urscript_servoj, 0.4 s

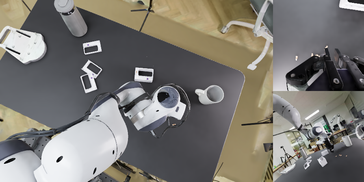R joints -10 26 -11 -123 8 149 13, 533 -214 76, 1 -3 -100, 65 76 -1, 19. Camera 400 -163 964, 18 9 -98, 47 -88 0
servoj([-0.1796, 0.4477, -0.1891, -2.1496, 0.1478, 2.6022, 0.2201])
rq_move(199)

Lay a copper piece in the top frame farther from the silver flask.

servoj([-0.1734, 0.5550, -0.2115, -2.0663, 0.2414, 2.5936, 0.4349])
rq_move(197)
